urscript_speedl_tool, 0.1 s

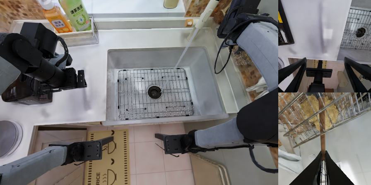R 470 300 304, 99 16 -1, 8 -44 89, 8. L -251 428 162, -1 100 7, 98 0 17, 96. Camera 583, 3 95 31, 100 -3 0

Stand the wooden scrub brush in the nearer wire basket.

speedl(in_tool([0.029, -0.037, 0.002, -0.06, -0.06, 0.21]), a=5) # right
rq_move(254) # right
speedl(in_tool([0.000, 0.000, 0.000, 0.00, 0.00, 0.00]), a=5) # left
rq_move(4) # left
